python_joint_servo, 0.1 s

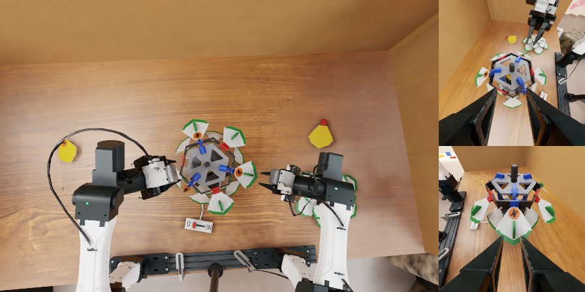R joints -14 87 70 -75 -59 -90, 278 -174 224, 22 83 -51, 97 -26 1, 26. L joints -9 90 99 -77 47 60, 307 83 317, 17 -75 -64, -97 -23 0, 45. Camera 271 -28 1115, 12 -2 -99, -4 -100 1
right.servo_j([-0.246, 1.510, 1.227, -1.301, -1.028, -1.570])
right.gripper.move(0.026)
left.servo_j([-0.150, 1.573, 1.731, -1.340, 0.814, 1.044])
left.gripper.move(0.045)

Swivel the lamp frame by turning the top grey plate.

right.servo_j([-0.292, 1.531, 1.238, -1.363, -1.078, -1.671])
left.gripper.move(0.046)
